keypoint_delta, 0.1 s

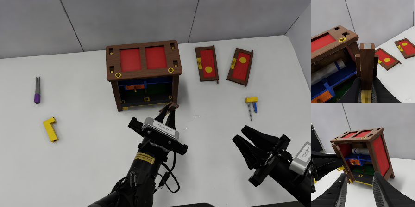R 197 504 126, -70 6 71, 70 29 66, 30. L 33 543 193, 35 27 90, 87 25 -41, 11. Camera 760, 0 93 37, 100 -1 0

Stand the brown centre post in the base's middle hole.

R500500500497499497503501503 L499505510452485523469495506
